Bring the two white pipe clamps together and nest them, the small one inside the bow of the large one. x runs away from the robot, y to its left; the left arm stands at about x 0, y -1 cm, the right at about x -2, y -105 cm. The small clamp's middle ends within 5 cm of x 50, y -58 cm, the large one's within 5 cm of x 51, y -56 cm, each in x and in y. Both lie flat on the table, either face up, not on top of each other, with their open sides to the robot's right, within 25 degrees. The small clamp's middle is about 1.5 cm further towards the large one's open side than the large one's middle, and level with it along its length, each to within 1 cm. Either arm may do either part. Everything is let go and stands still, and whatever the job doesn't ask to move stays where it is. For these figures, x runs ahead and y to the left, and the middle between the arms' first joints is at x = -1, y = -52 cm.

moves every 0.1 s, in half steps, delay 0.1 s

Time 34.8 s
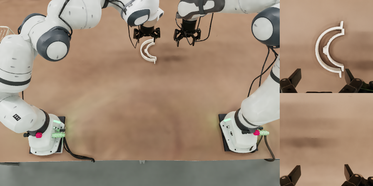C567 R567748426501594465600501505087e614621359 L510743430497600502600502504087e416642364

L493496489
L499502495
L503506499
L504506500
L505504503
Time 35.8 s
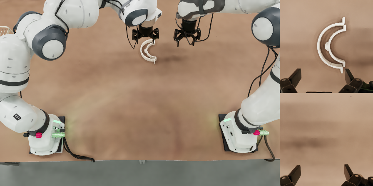C567 R567748426501594465600501505087e614621359 L508743428498600501600502504087e414640363

L505502503
L505502503
L505502503
L505502503
L505502503
L503502502
hold
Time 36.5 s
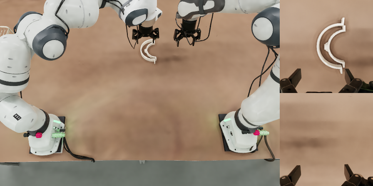C567 R567748426501594465600501505087e614621359 L509743429499600501600501504087e415640363

hold
hold
hold
hold
hold
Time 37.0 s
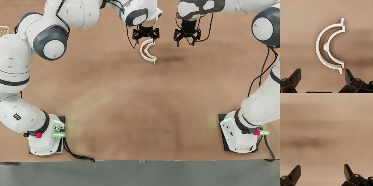C567 R567748426501594465600501505087e614621359 L509743429499600500600501504087e415641363

hold
hold
hold
hold
hold
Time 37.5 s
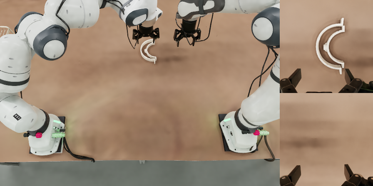C567 R567748426501594465600501505087e614621359 L509743429499600500600501504087e415641363

done
